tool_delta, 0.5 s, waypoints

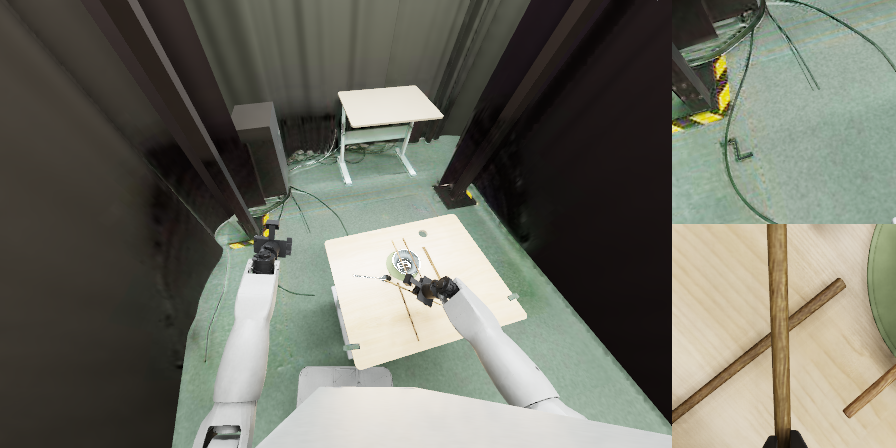R 345 915 282, -23 94 23, 46 -11 88, 5. L -234 725 432, -9 61 79, 99 15 0, 89. Base. Camera 999, 0 82 57, 100 -1 0

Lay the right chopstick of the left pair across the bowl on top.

R529555501506503470495 L500500500500500500501 B500500500
